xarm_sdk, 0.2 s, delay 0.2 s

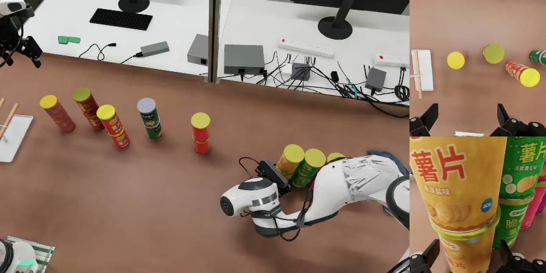R 518 -381 40, 65 -60 -47, -68 -73 0, 88. L 541 525 444, -7 0 -100, 9 -100 0, 88. Camera 34 -155 1083, 49 10 -86, 20 -98 0
right.set_servo_cartesian([517.8, -380.8, 40.4, -179.8, -62.0, -42.9])
right.set_gripper_position(846)
left.set_servo_cartesian([540.6, 525.1, 444.2, -179.8, 4.3, 5.1])
left.set_gripper_position(845)

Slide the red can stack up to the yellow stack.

right.set_servo_cartesian([499.6, -346.6, 54.1, -179.7, -62.1, -40.1])
right.set_gripper_position(850)
left.set_servo_cartesian([540.6, 525.1, 444.3, -179.8, 4.3, 5.1])
